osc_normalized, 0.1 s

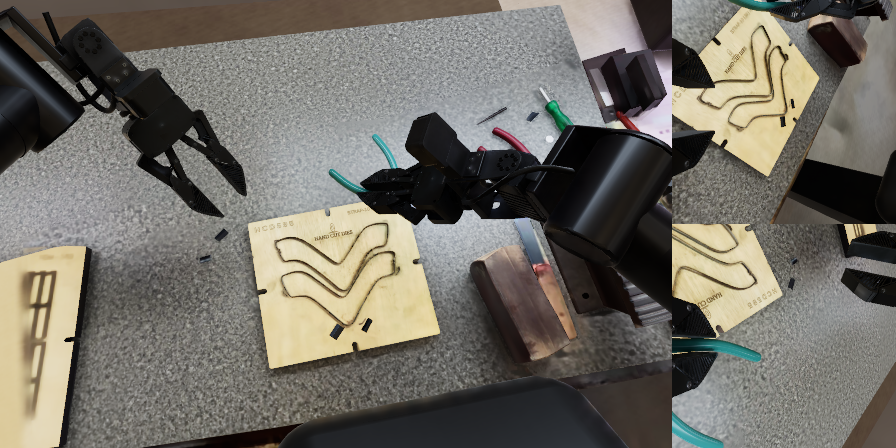R 418 -41 121, 31 64 -70, 90 -44 -1, 13. L 406 169 171, -53 -48 -70, -67 74 0, 39. Camera 154 36 779, 31 -3 -95, -9 -100 0

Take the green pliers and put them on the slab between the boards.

[-0.071, 0.076, 0.017, 0.006, -0.002, 0.156, 1.00, 0.036, -0.151, 0.002, 0.000, 0.000, 0.000, 0.23]
